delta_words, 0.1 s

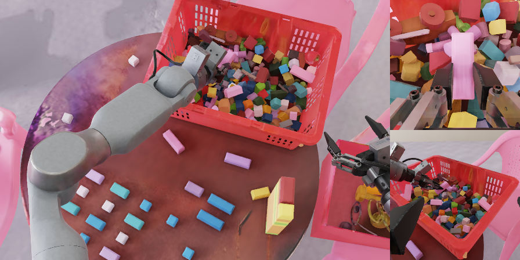R 320 897 377, -37 25 90, 93 1 38, 98. L 85 1133 669, 47 64 61, 79 1 -62, 23. Camera 1223, 0 93 38, 100 0 0

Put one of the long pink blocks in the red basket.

L right 1 away 1 tipaway 0 open 17
